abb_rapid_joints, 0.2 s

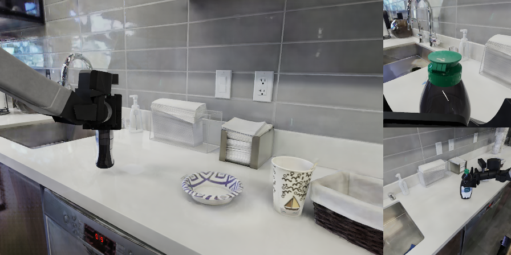R joints 20 89 55 24 -39 -4, 385 253 139, 50 85 -15, 86 -51 -5, 49. Camera 70 -452 304, 68 70 -22, 72 -69 2
MoveAbsJ [20.3,89.3,54.9,23.6,-38.6,-4.0], vmax, fine, tool0;
g_MoveTo 49.0;

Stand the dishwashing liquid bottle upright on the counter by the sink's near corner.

MoveAbsJ [34.5,88.4,56.2,25.9,-14.2,-0.6], vmax, fine, tool0;
g_MoveTo 34.0;
